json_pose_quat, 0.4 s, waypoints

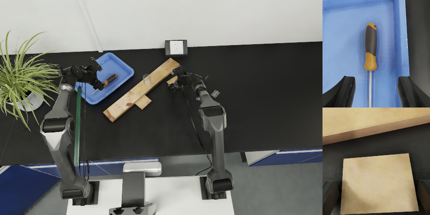R 591 -168 16, 54 36 -77, 56 -83 1, 77. L 545 262 129, 48 -23 -85, -71 -67 -22, 46. Camera -83 -50 968, 47 -2 -88, -4 -100 0
{"right": {"position": [0.591, -0.168, 0.016], "rotation": [0.097, -0.898, -0.276, -0.329], "gripper": 0.077}, "left": {"position": [0.545, 0.262, 0.129], "rotation": [0.005, 0.871, -0.405, 0.277], "gripper": 0.046}}

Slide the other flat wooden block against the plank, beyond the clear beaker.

{"right": {"position": [0.586, -0.140, 0.017], "rotation": [0.141, -0.874, -0.344, -0.313], "gripper": 0.067}, "left": {"position": [0.545, 0.261, 0.128], "rotation": [0.002, 0.871, -0.406, 0.277]}}
